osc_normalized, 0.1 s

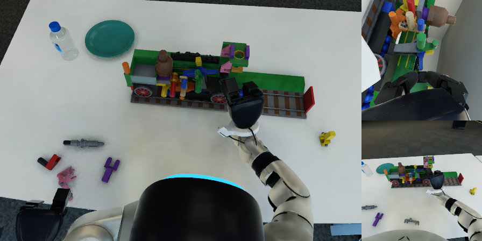R 396 -49 138, 85 52 -8, -4 22 98, 13, tips -14 70 130, -14 91 128, -51 38 63. L 55 300 52, 61 8 -79, 78 -24 58, 32, tips 5 59 127, 6 99 133, 43 37 57. Camera -4 10 699, 44 6 -90, 14 -99 0

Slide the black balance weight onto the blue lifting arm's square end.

[-0.001, 0.012, -0.002, 0.000, 0.000, 0.000, 1.00, 0.000, 0.000, 0.000, 0.000, 0.000, 0.000, 0.000, 0.000, 0.000, 0.000, 0.000, 0.000, 0.000, 0.000, 0.000, 0.22, 0.000, 0.000, 0.000, 0.000, 0.000, 0.000, 0.000, 0.000, 0.000]
